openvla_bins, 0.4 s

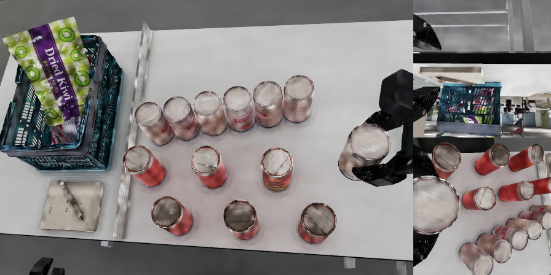R 271 25 653, -35 22 91, 28 -90 32, 64. L -350 295 855, 12 -77 63, -13 -64 -76, 54. Camera 866, -16 -38 -91

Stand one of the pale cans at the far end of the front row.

129 164 113 126 120 110 124 128 128 128 128 128 128 141
